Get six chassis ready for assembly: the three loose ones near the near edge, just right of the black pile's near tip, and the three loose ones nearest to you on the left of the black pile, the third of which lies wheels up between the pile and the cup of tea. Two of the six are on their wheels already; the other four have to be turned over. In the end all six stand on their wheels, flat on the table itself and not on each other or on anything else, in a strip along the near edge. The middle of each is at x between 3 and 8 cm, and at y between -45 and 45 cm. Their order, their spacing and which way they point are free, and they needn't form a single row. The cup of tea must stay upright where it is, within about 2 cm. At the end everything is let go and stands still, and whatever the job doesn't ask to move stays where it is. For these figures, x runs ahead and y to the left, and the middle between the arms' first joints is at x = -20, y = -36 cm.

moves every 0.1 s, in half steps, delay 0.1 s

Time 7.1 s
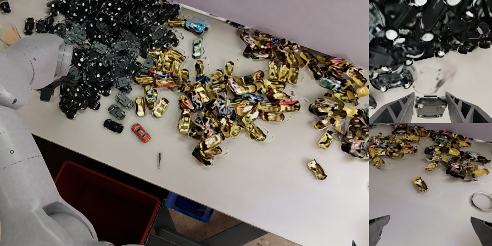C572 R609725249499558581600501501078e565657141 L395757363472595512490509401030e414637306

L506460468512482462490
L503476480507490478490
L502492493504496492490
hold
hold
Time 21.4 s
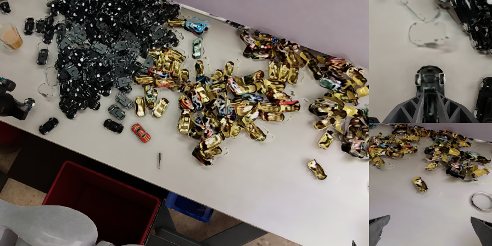C572 R609725249499558581600501501078e565657141 L377762345519594529584500446012e382649273

L490538478498514501490
L495538487
L501526496
L500518494
L497510497500500500514
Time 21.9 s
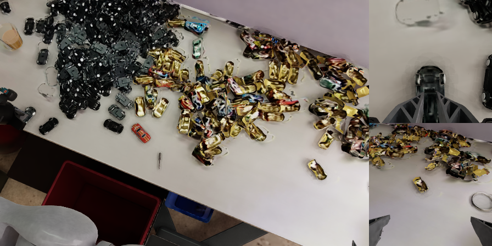C572 R609725249499558581600501501078e565657141 L376769343520594528581500441012e383652275

L499506496500500500511
L499504496498500501508
L501504496
hold
hold
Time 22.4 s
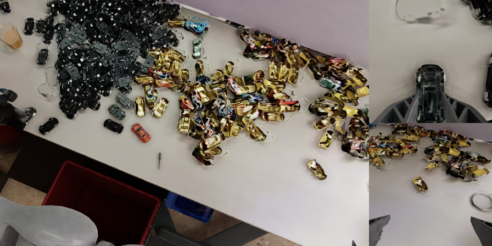C572 R609725249499558581600501501078e565657141 L376770343520594528581500441022e383652274

L499484498
L499466498
L498454501500500500518
L499454503502500499519
L499454503502500499511
L500454500
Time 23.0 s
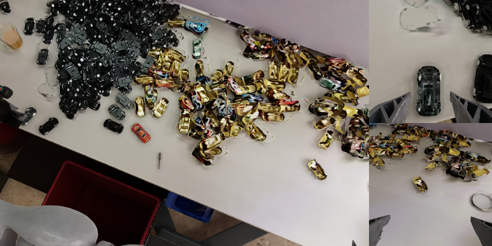C572 R609725249499558581600501501078e565657141 L376760342521594528580500441040e382646272

L501472502
L501490502
hold
hold
L501500510502514506500
L503500520504530511500
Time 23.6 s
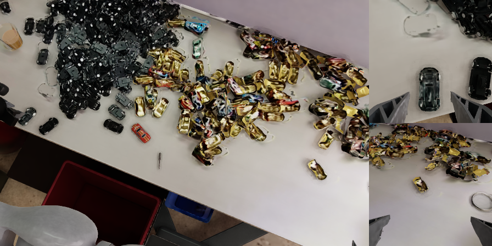C572 R609725249499558581600501501078e565657141 L376757343520594527578502437040e382644272

L508500529505536513500
L508500529505536513500
L509500531507536513500
L506500530507536513500
L508500529507536513500
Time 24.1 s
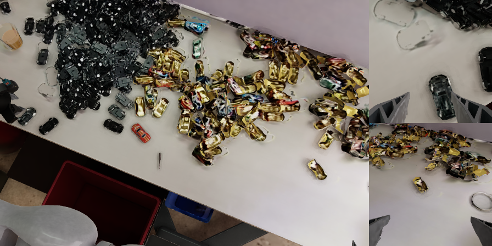C572 R609725249499558581600501501078e565657141 L377757349516596525551513415040e382648274

L508500529507536513500
L508502529506536511500
L508502529506536511500
L508500529507534513500
L507500527505534513500
